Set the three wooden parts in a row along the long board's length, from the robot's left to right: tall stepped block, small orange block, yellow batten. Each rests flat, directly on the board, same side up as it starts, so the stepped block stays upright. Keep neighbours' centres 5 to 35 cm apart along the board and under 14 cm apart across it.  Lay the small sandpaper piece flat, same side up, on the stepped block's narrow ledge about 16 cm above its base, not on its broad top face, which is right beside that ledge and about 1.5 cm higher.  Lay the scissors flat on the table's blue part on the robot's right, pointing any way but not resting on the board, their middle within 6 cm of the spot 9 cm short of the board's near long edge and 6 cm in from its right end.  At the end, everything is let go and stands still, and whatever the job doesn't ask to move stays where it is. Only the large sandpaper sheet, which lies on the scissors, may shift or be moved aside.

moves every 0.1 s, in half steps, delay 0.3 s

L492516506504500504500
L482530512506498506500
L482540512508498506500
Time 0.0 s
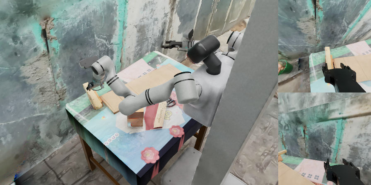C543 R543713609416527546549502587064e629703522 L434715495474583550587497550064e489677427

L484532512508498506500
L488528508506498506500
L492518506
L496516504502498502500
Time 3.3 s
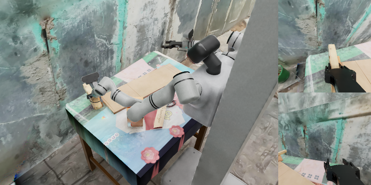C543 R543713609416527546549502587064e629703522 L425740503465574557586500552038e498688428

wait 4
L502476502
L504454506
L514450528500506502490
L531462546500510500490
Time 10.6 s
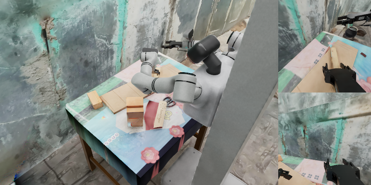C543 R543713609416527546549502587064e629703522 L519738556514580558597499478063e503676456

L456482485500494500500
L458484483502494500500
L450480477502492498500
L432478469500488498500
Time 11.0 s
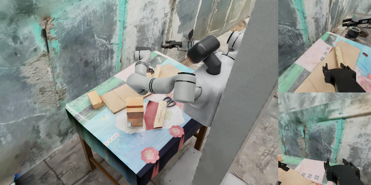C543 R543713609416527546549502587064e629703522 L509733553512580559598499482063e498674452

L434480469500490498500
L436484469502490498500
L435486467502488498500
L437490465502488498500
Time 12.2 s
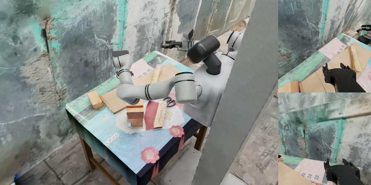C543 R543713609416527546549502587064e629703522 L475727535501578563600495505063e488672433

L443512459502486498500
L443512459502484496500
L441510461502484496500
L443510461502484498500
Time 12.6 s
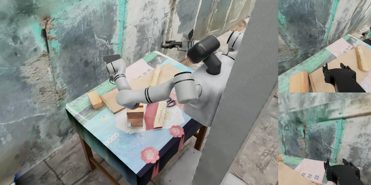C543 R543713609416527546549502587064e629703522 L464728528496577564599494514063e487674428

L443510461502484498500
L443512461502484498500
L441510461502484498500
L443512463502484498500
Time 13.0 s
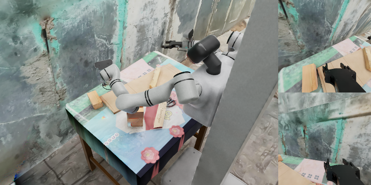C543 R543713609416527546549502587064e629703522 L451730519490576564596491526063e487675422

L443512463504484498500
L466506477502492498500
L472506480502492498500
L472504484502492498500
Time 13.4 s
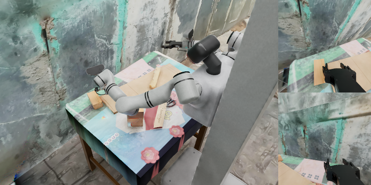C543 R543713609416527546549502587064e629703522 L441733512484576563593490535063e487675419

L470508480502490498500
L478504486502494500500
L482502490502496500500
L484504488500494500500
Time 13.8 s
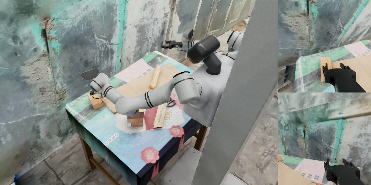C543 R543713609416527546549502587064e629703522 L434735507481575563590487542063e487675418

L484502490
L488502492500498500500
L488502494502496500500
L490498498
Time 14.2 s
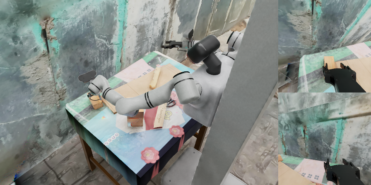C543 R543713609416527546549502587064e629703522 L430736504479575562588487545063e487675418

L490502494502498500500
L492502496
L496500500
L498496504
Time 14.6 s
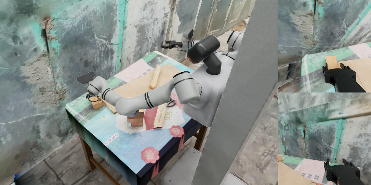C543 R543713609416527546549502587064e629703522 L428737503478575562587487547063e487675418

L500496504
L500496502
hold
hold
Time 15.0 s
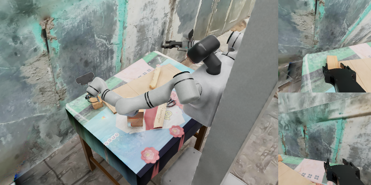C543 R543713609416527546549502587064e629703522 L427738502478575562587486547063e487675418

hold
L500508506500498500500
L500518510
L502522510
L502520510
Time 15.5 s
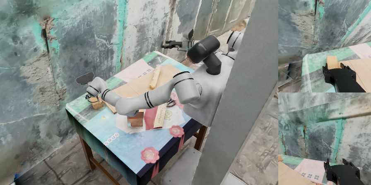C543 R543713609416527546549502587064e629703522 L427737503477575563587486548063e487675418

L506516512
L510516514
L506518512
L502520510
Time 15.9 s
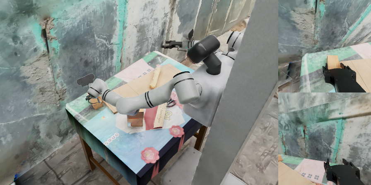C543 R543713609416527546549502587064e629703522 L427741504477575562587487548063e488676420

L502512508
L502508508
L498508506
L498510506
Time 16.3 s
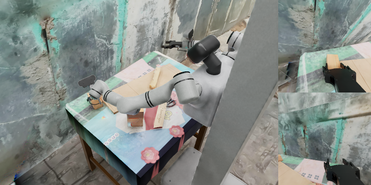C543 R543713609416527546549502587064e629703522 L428745505477575562587487548063e488677422

L500510508
L500510508
L500508506
L500502506500500500460
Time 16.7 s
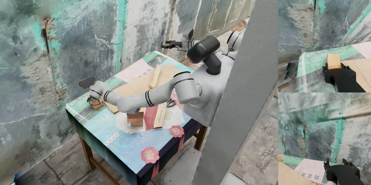C543 R543713609416527546549502587064e629703522 L427747506477575562587487548063e489677424

L500500504500500500460
L500500504500500500460
L500500502500500500460
L502500502500500500460
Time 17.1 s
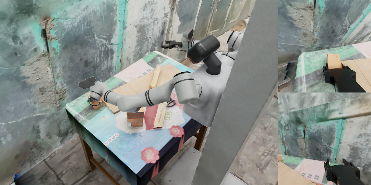C543 R543713609416527546549502587064e629703522 L427749506477575562587487548059e489677425

hold
hold
hold
hold
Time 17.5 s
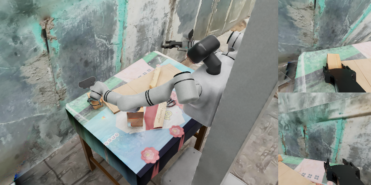C543 R543713609416527546549502587064e629703522 L427749506477575562586487548059e489677426

L504476504
L506454504
L522450514
L544462521
L536480517
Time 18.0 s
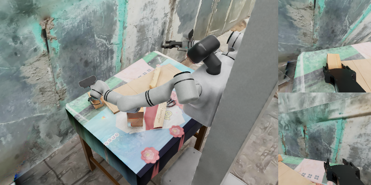C543 R543713609416527546549502587064e629703522 L428747507478575562586486549059e489677425

L532482516500504502490
L546478521
L536482521
L536486519
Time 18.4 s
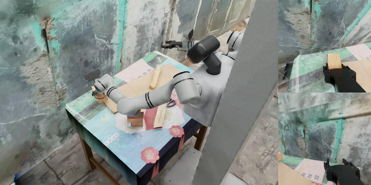C543 R543713609416527546549502587064e629703522 L436739511477575562586486548059e489678420

L546480523
L538482523
L536484519
L548480527498502500490
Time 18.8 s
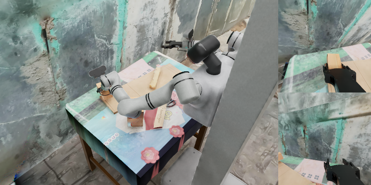C543 R543713609416527546549502587064e629703522 L444735516478575562586486548059e489679419

L540482525
L536484523
L548482527e512514520
L542484527e510512518
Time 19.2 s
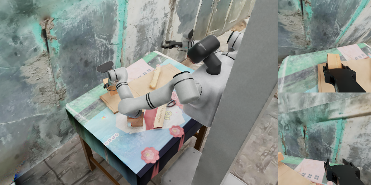C543 R543713609416527546549502587064e629703522 L452732520479575562587486547059e490680421

L538488523502504502490
L548490525
L565494535
L560502531500504502490
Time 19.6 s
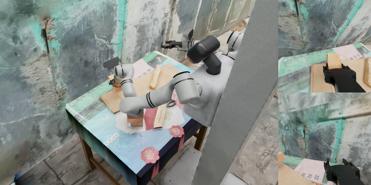C543 R543713609416527546549502587064e629703522 L461729525479575563588486546059e491681424

L560512525
L564514525
L568516523500504500490
L568516523
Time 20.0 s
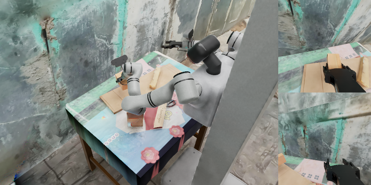C543 R543713609416527546549502587064e629703522 L471729529479575563588486546059e494683428

L566520521
L564520519
L540512511
L532512508
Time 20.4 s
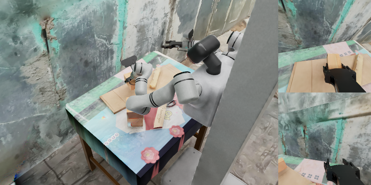C543 R543713609416527546549502587064e629703522 L486733534480575563589486544059e499688433

L528514508
L528512508e496496504
L514514506e488490498
L506516504
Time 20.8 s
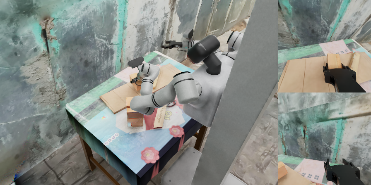C543 R543713609416527546549502587064e629703522 L495736536480575563589486544059e504691435

L506516504
L504514504
L500512502e486490496
L498512502e480486496
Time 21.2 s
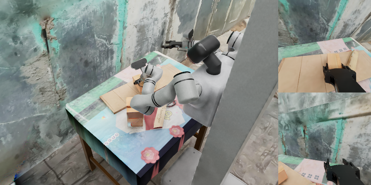C543 R543713609416527546549502587064e629703522 L498740537480575563589486544059e504691436

L494508502
L496508502
L496510502
L498506502e488490498
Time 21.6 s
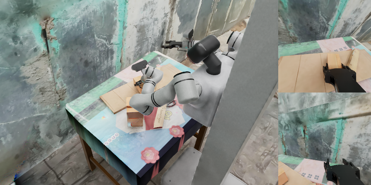C543 R543713609416527546549502587064e629703522 L499743537481575563589486544059e503690435

L500500502502500500514e486488500
L498498500500502502506
L496498500500500502505
hold
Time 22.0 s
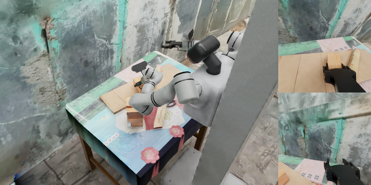C543 R543713609416527546549502587064e629703522 L499745537480575563589486544059e502689435

hold
hold
hold
hold
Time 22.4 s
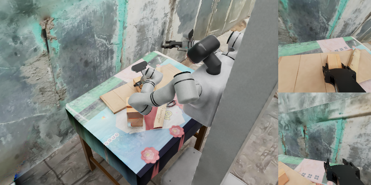C543 R543713609416527546549502587064e629703522 L499744537480575563589486544063e501688435

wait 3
L498478500
L494454498
L488434492502500498500
L486432482
L480424468504500496500
L477416454506498494500
L467414440506496492500
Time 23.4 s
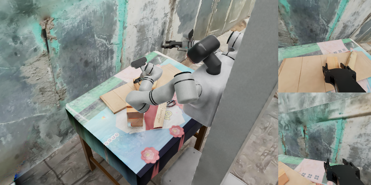C543 R543713609416527546549502587064e629703522 L498735536481575564589485544063e497685435

L469412436506496492500
L469418432506496492500
L475424430506496490500
L477438428508496488500
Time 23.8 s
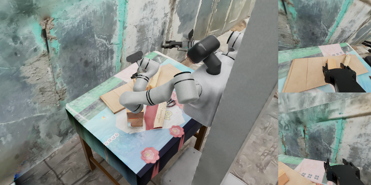C543 R543713609416527546549502587064e629703522 L495717527484573567587478544063e490679427

L481448428508496488500e501492420
L485462428508496486500e511502420
L489470430510496486500
L493486454506496490500
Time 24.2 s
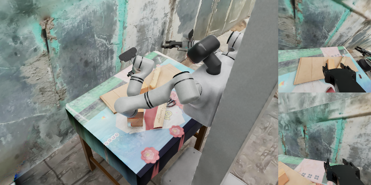C543 R543713609416527546549502587064e629703522 L490702514489569571584469544063e486673414

L493488454506496490500
L497482442510498486500
L495488428510494484500
L497494428510494482500
